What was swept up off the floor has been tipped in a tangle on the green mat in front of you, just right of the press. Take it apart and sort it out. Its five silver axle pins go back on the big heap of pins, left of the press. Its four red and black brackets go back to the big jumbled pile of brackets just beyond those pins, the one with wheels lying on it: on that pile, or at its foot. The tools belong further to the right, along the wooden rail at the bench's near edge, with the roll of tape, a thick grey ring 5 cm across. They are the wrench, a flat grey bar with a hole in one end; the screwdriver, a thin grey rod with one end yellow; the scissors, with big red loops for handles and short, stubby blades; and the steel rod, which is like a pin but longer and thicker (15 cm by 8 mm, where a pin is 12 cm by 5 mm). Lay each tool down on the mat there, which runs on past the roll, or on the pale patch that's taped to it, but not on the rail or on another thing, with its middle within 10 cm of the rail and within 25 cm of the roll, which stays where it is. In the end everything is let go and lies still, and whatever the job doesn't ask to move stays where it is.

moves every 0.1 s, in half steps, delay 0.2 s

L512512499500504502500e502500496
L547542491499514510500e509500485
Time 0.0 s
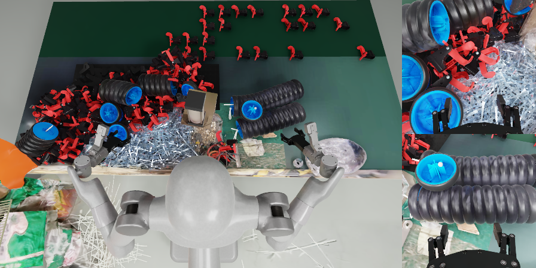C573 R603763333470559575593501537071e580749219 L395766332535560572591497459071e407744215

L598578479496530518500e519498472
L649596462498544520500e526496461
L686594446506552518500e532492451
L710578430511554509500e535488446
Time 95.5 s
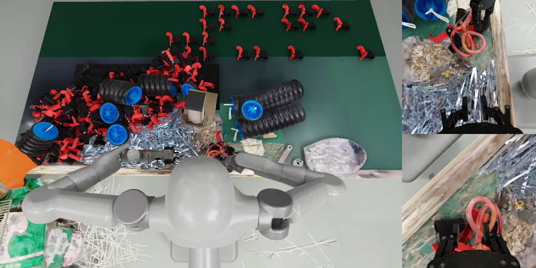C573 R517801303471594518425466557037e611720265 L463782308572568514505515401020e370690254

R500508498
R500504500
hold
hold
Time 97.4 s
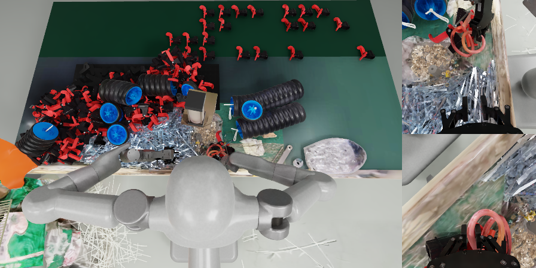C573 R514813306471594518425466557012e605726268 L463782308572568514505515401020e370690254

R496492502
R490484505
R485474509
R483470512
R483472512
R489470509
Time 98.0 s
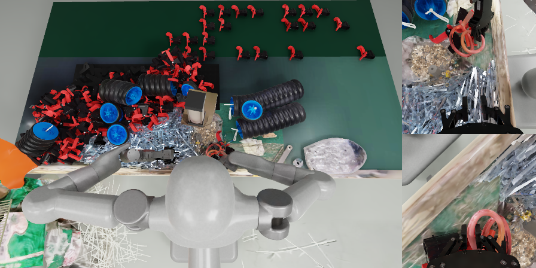C573 R512810306471594517425467557012e605726269 L463782308572568514505515401020e370690254

R495468507
R499466506
R499466506
R499478506
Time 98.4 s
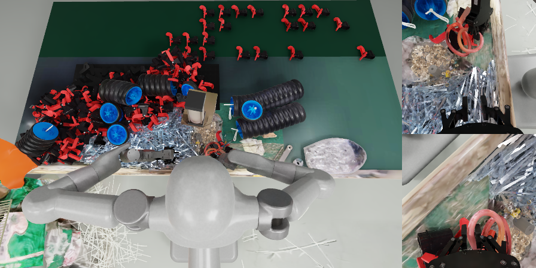C573 R510804307471594517425466557012e604725270 L463782308572568514505515401020e370690254

R500490504
R502496502
hold
hold
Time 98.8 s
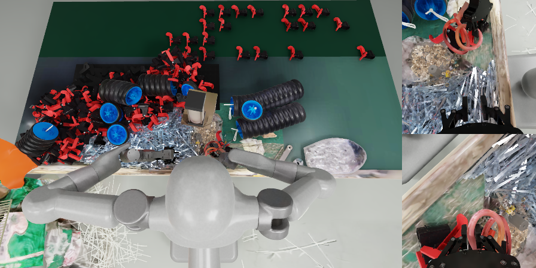C573 R510801307470594518425466557012e606724269 L463782308572568514505515401020e370690254

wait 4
R498498498498502504490e504500496
R495492494495506513490e514498477
R495484488492514525490e528494453
R501474486489522535490e540484432
R511462489490526539490e547472419
R522450498494530541490e546458417
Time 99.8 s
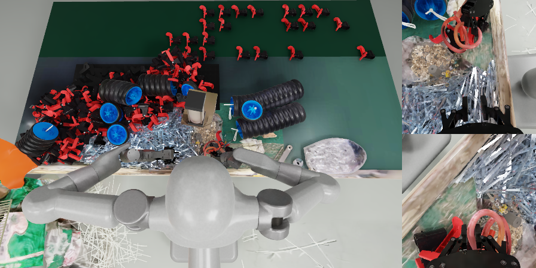C573 R508796307455588517438456565012e610722262 L463782308572568514505515401020e370690254

R528442503496532539490e545444421
R535438509497530534490e538436432
R535436513501528530490e531434447
R531446513502524524490e524436462
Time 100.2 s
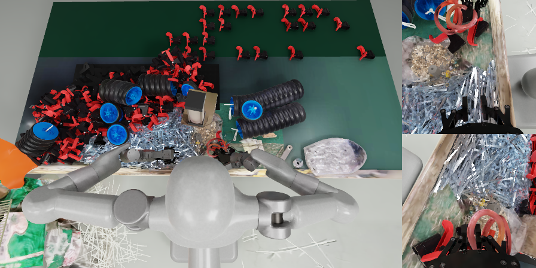C573 R512782309435571527470443576012e618713248 L463782308572568514505515401020e370690254

R523460506502516516490e516450476
R514476503501508508490e509470487
R506492497e503488494
hold
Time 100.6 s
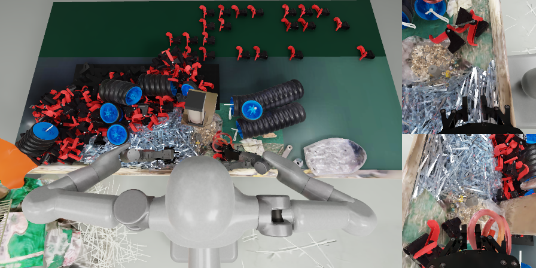C573 R516772312431562537488439578012e622703242 L463782308572568514505515401020e370690254

hold
hold
hold
R515512505494508501490e500496498
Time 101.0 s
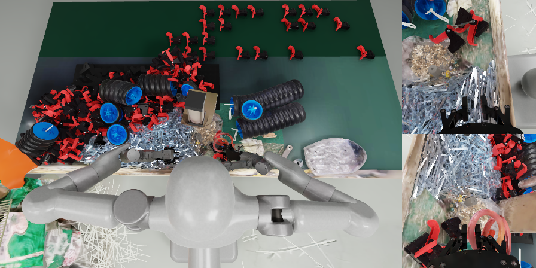C573 R517772312431562537488439578012e622701241 L463782308572568514505515401020e370690254

R555548511482530496490e504486496
R614594513471554487490e505472491
R660626493462566478490e507462491
R686632466461566468490e506460495
R674610449467554467490e504464498
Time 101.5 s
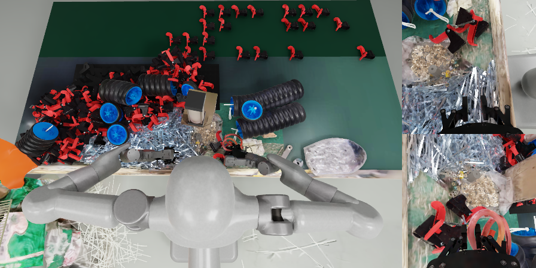C573 R537788315450574546514455588012e623698240 L463782308572568514505515401020e370690254

R618570455478534476490e502476500
R552530477491512489490e500492500
R511508493
R504504498
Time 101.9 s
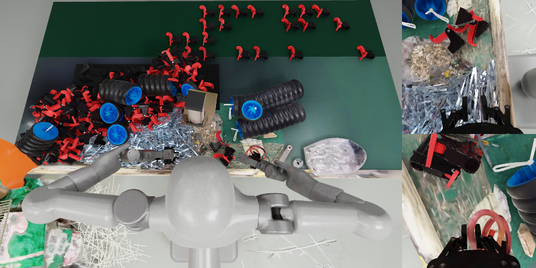C573 R561803307476587543531465588012e624692240 L463782308572568514505515401020e370690254

R502502498
R502502500
hold
R502514500
R502526500
R500532496
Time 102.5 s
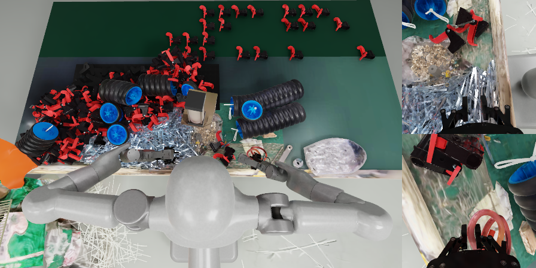C573 R562804308476587543531464588012e624694239 L463782308572568514505515401020e370690254

R500532496
R500526496
R500524498
R500524498
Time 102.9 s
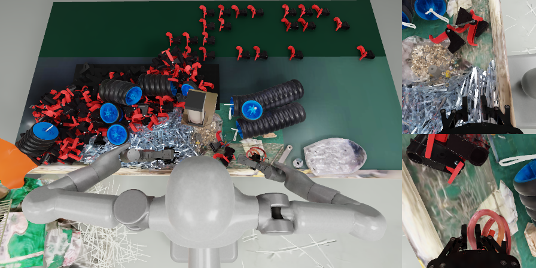C573 R562810307476587543531465588012e623699238 L463782308572568514505515401020e370690254

R500524498
R500524498
R500516498498500500514
R500506498498500500514
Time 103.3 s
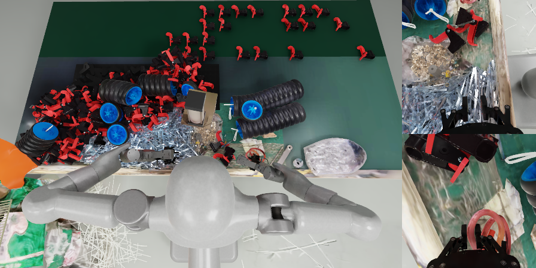C573 R562814307476587543531465588013e622702237 L463782308572568514505515401020e370690254

R500502500500500500512
hold
hold
hold
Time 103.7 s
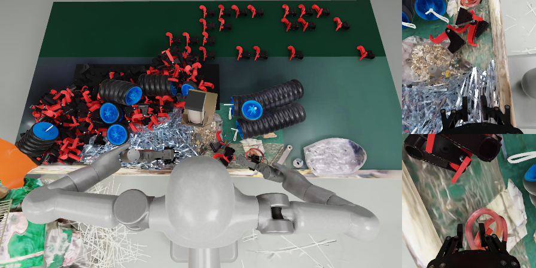C573 R562814307476587543531465588025e622703237 L463782308572568514505515401020e370690254

hold
R504492496
R505478493
R505474491
R503474494
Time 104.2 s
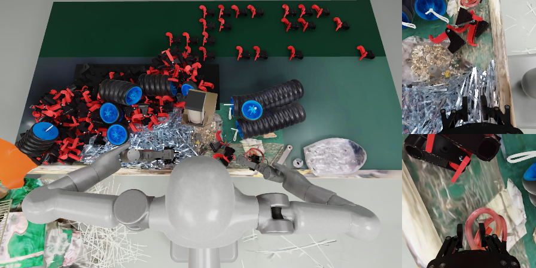C573 R562812307476587543532465588025e622701238 L463782308572568514505515401020e370690254

R501472494
R502470496
R502470498
R502476498
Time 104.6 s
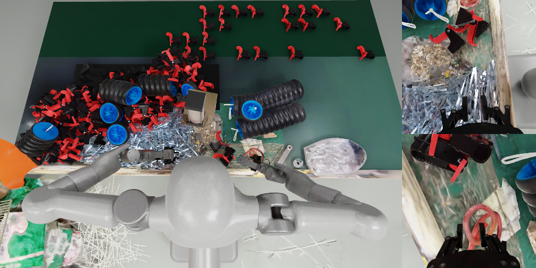C573 R563807306476587543532465588025e624695239 L463782308572568514505515401020e370690254

R502476498
R502472498
R502470498
R502470498
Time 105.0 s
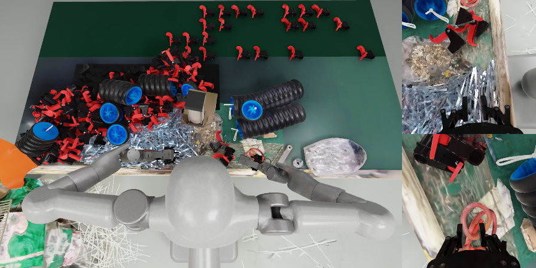C573 R563801305476587543532465588025e624687241 L463782308572568514505515401020e370690254

R502468500
R502480502
R500492502
hold
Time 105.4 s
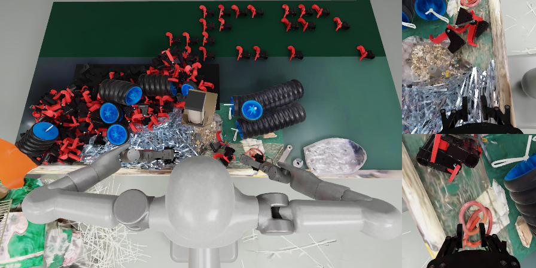C573 R563796305476587543531465588025e624683242 L463782308572568514505515401020e370690254

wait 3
R500510504492506499500
R500524504484512498500
R495528509482514498500
R493514507490508501500
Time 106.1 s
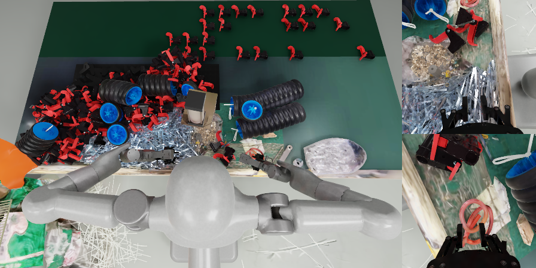C573 R564800305480591536535472589025e624687241 L463782308572568514505515401020e370690254

R491512509490506501505
R498526504482510498505
R493526511482514500500
R493514511492508501500
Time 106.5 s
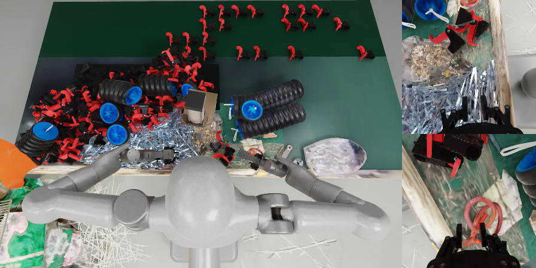C573 R563804305483595528540481590029e623696240 L463782308572568514505515401020e370690254

R493514511490508499500
R498526502480512498500
R491524509482512500500
R493524511492508499500
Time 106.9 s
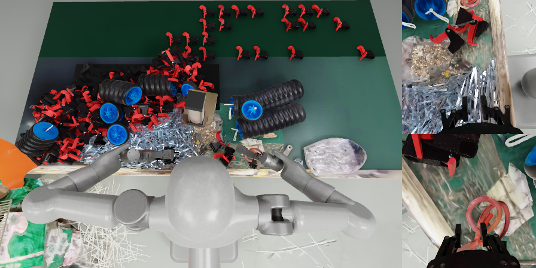C573 R563808305487598518547490588029e621707241 L463782308572568514505515401020e370690254

R491526509496504500500
R494530503
R494530503496502500500
R496520500
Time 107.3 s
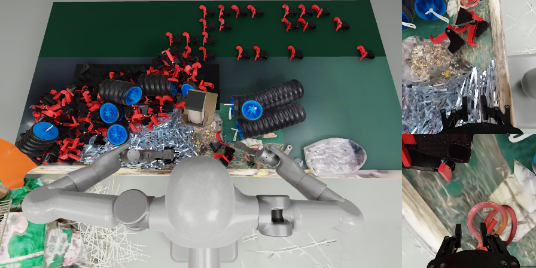C573 R562813307488598514550494586029e618715243 L463782308572568514505515401020e370690254

R496520500
R496526502
R496522498
R496510498498500502470
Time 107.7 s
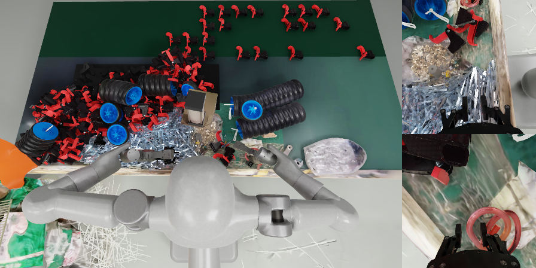C573 R562818308488598513551495586029e617718244 L463782308572568514505515401020e370690254

R500504498500500500470
R500502498500500500482
R498502496498500500489
R498502496498500500489
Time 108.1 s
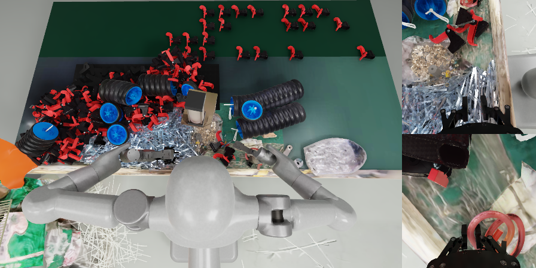C573 R562819308488598513551495586012e616719244 L463782308572568514505515401020e370690254

R498502498500498500489
R504496502
R508490503
R513492505
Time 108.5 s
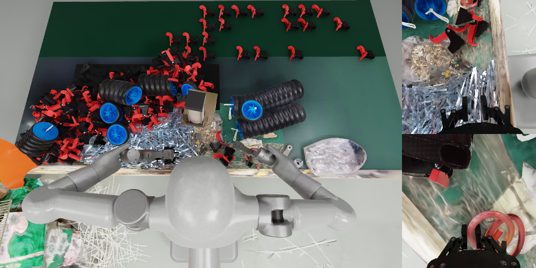C573 R562818308488598513550495586012e616719244 L463782308572568514505515401020e370690254

R515496509
R515504507e505488510
R511508505e503492510
R508506503500500500517
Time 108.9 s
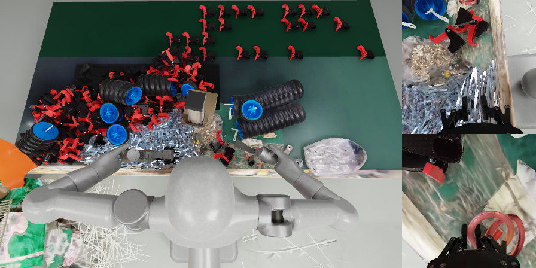C573 R564818309488598512550495586012e617717245 L463782308572568514505515401020e370690254

R504502502500500500517
R502502500500500500513
hold
hold
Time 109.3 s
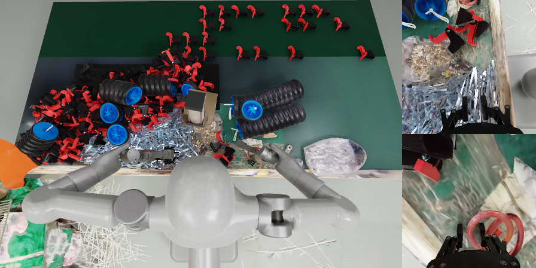C573 R565818310487598513550495586027e617716245 L463782308572568514505515401020e370690254

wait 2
R502490496
R502478496
R504472498
R502472498
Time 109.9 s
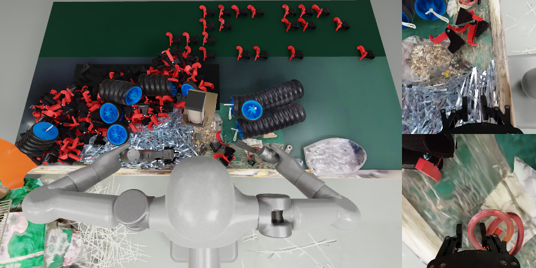C573 R565816309487598513550495586027e618715245 L463782308572568514505515401020e370690254

R502472498
R500470498
R500468498
R500474500
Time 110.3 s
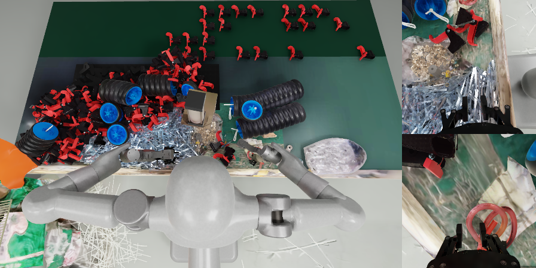C573 R565810309487598513550495586027e620711244 L463782308572568514505515401020e370690254

R500474500
R500470500
R500468502
R500468502
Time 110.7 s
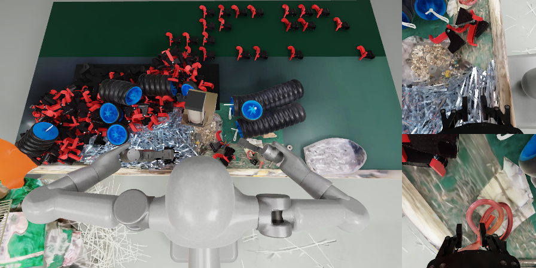C573 R565805309487598513550495586027e621708244 L463782308572568514505515401020e370690254

R500468500
R500480500
R500492500
hold
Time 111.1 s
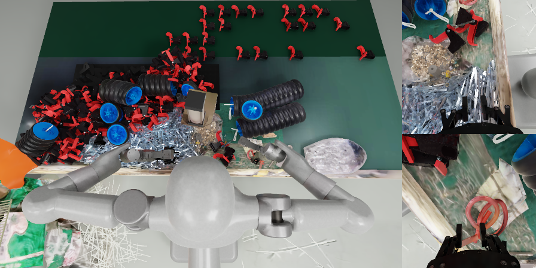C573 R566800309488598513550495586027e622705244 L463782308572568514505515401020e370690254

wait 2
R494498503498502502500e498506500
R486502505499502510500e498510498
R475506510500502520500e497514490
R471510509496506526500e495520484
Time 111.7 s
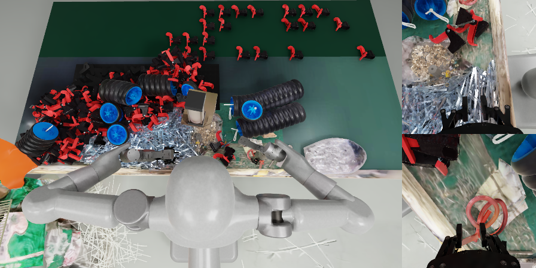C573 R563799310482598513551498586027e621706243 L463782308572568514505515401020e370690254

R467510513497508534500e492526479
R471506517502508540500e491528471
R485502515502510542500e490526463
R503500512502514542500e488526457
